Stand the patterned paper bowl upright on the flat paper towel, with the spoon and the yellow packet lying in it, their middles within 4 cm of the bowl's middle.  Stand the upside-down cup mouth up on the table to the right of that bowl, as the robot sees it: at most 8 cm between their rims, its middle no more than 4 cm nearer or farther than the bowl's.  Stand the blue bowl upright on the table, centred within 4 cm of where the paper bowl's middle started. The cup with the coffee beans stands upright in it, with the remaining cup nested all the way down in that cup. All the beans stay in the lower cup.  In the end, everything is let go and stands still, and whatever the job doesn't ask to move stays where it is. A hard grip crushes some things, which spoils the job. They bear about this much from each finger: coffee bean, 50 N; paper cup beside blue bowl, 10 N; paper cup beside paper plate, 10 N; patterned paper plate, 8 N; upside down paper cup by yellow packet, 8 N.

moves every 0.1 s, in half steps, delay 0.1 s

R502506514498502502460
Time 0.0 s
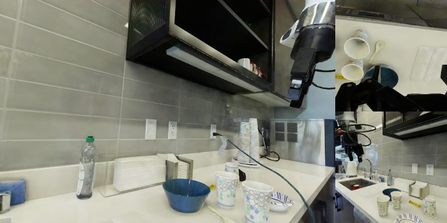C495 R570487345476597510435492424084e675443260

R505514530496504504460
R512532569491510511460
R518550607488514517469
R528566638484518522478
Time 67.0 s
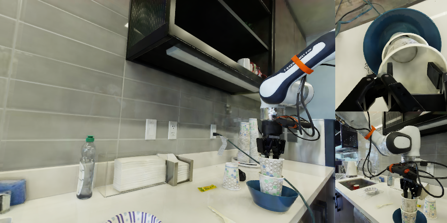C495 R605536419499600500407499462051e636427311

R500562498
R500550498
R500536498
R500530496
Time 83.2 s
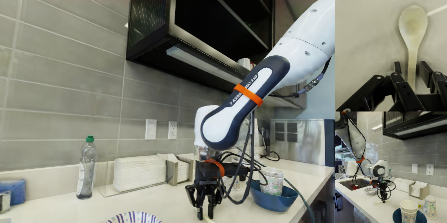C495 R533573386502600499405501470030e602439320

R498508496502498504471
R500500500500500500471
R500500500500500500472
R502502500500500500482
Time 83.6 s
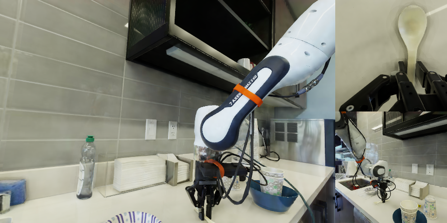C495 R533573386502600498405501470014e602439320

R502502500500500500490
R502502500500500500490
R491490495502494502490
R481478490506486503490
R442454468511474509490
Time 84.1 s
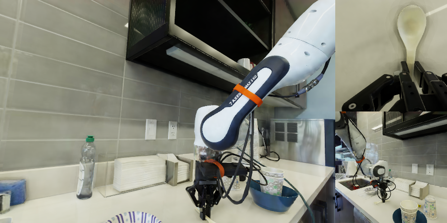C495 R532573386502600499405501470011e602439320

R410434450515462512490
R375418429520454516490
R358410419524452517490
R352410418524450517490
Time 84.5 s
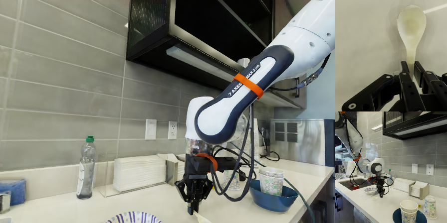C495 R519565380497600503410498457011e602438317

R352414420524452517490
R348426422524450519490
R347436425526448519490
R351460424526448519490
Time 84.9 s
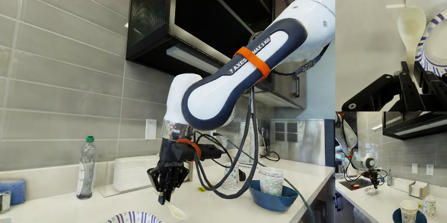C495 R496553367487598511422497438011e600437312

R353484426526450517490
R379518443522454516490
R405544460520458514490
R440554483515470510490
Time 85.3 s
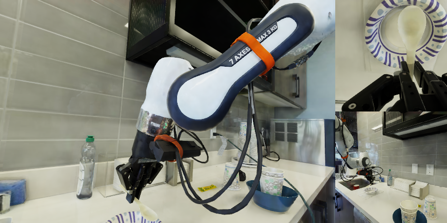C495 R478550355476596517437498423011e595439310

R463552496511480507490
R478532500509486505490
R482510500507488505490
R486496500507488505490
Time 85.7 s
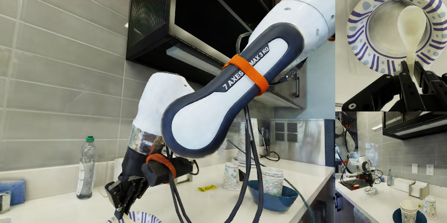C495 R473558354473595518442499419011e590443311

R488492499507490505490
R490492499506490503490
R492494499506490503490
R492496499506490503490
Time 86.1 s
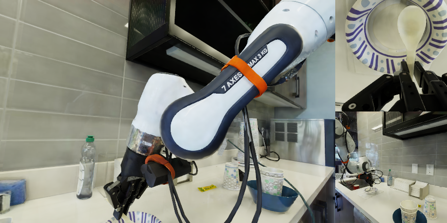C495 R473558354473594518442499418011e590443311

R492496499506490503490
R492496499506492503490
R492496499506492503490
R492496499506492503490
R494496499506492503490
R494496499504492504490
R494498497504492504490
R496498496504494504490
R496498496504494504490
R496498496504494504490
R496500496502494502490
R498500496502494502490
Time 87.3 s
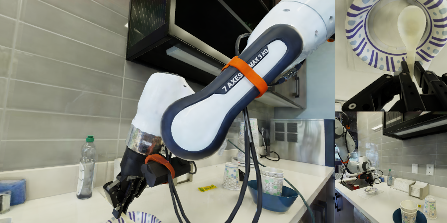C495 R472557354472594519444500417011e590443311

R498500496502494502490
R498500496502494502490
R498500496502494502490
R498500496502494502490
R498500496502496502490
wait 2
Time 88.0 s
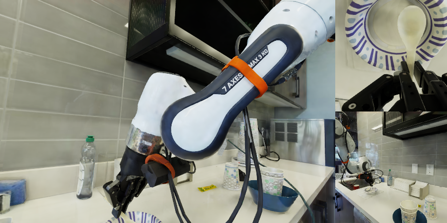C495 R472557354471594519445500416011e590443311

hold
hold
hold
hold
hold
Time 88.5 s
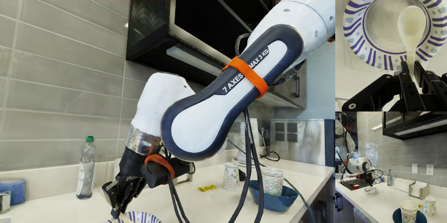C495 R471557354471594519445500416011e590443311

hold
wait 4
R502506500
R504514502
R506526503500500502490
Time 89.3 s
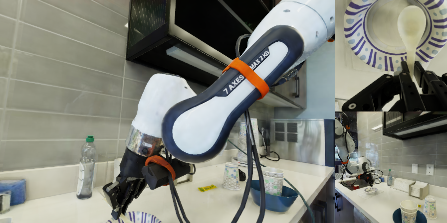C495 R472558354471594519446500416011e589444311

R508536503
R506542503
R506544503
R502536504
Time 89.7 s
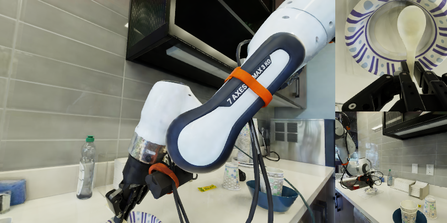C495 R473562354470593519446500416011e589444311

R500530504
R498518504
R496510502
R496506502500500500514
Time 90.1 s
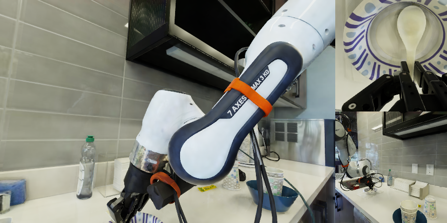C495 R474565354470593519446500416011e588445312

R496504500500500500511
R496504500500500500511
R496504500
R498486500
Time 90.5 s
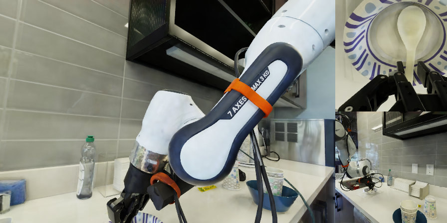C495 R474566354470593519447500415022e588445312

R500468498
R504450500500492498523
R508434499500486496523
R535438526499476490521
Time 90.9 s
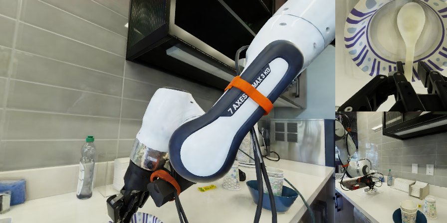C495 R474564355469593520447501415023e588445311

R560446554496468484511
R595462594496462482500
R618474622496458480500
R634484634494456481500
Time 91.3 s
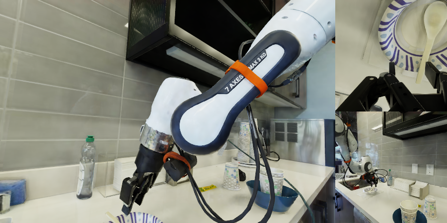C495 R480557364471594517462505408044e594441315

R640490633494454481500
R635494628494454483500
R630496622494454485500
R624498619492454485500
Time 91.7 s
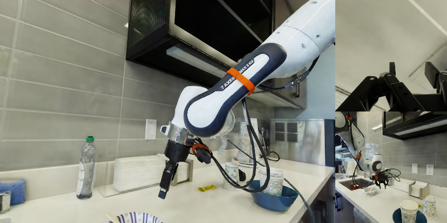C495 R501557389478597512483508402044e602440323

R618496622492454485500
R613494626492454487500
R606498633490454487500
R600504640490454487500
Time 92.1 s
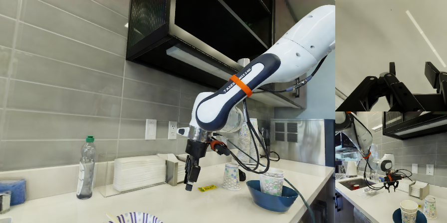C495 R522557409485599508506509401044e607440329

R597510646491454489500
R594512653493454489500
R594514656492454487500
R583520644492454487500
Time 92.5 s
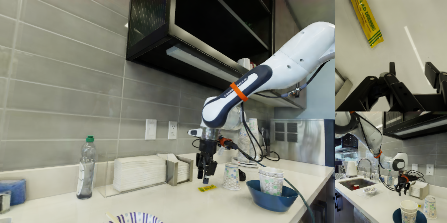C495 R538558427490599504526506404044e610444337

R569526633494456487500
R541532596495462489500
R520536566495468491500
R500526536493480495500
